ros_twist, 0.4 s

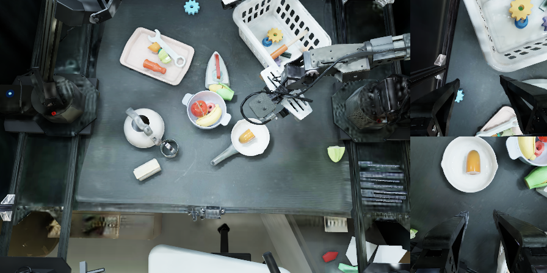R -33 -154 131, -11 16 -98, 79 61 1, 35. L 307 -34 152, 22 -29 -93, -95 -28 -14, 62. Camera -287 26 870, 22 0 -97, 2 -100 0

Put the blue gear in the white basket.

right_twist: {linear: {x: 0.000, y: 0.000, z: 0.000}, angular: {x: 0.00, y: 0.00, z: 0.00}}
right_gripper: {position: 0.036}
left_twist: {linear: {x: 0.123, y: 0.202, z: -0.134}, angular: {x: 0.49, y: 0.21, z: -0.49}}
left_gripper: {position: 0.062}
